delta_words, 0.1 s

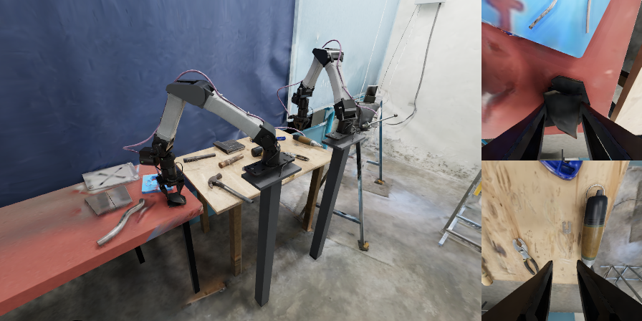R 377 526 1310, 0 100 -1, 76 0 64, 33. L -294 600 754, 0 100 -1, 84 1 55, 47. Camera 646, 0 50 87, 100 0 0

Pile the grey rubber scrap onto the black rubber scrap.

R right 0 open 1 L right 3 down 2 near 2 tipright 1 close 45
